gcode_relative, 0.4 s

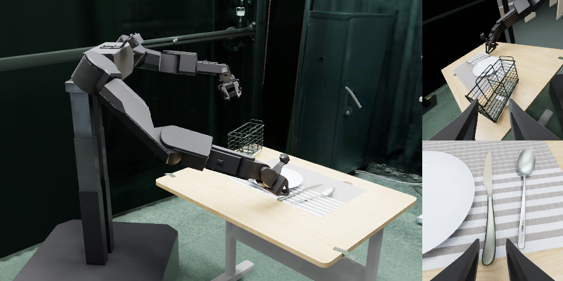R 660 -187 38, 56 48 -68, 65 -76 1, 32. L 444 372 234, 25 -95 -21, -93 -18 -32, 36. Camera 560 -1767 802, -10 93 -34, 99 10 0

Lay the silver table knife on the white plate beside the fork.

T1 G91 G1 X-1.0 Y0.3 Z-1.6 A0.0 B0.0 C0.0 S32.6
T2 G91 G1 X0.0 Y0.0 Z0.0 A0.0 B0.0 C0.0 S37.3
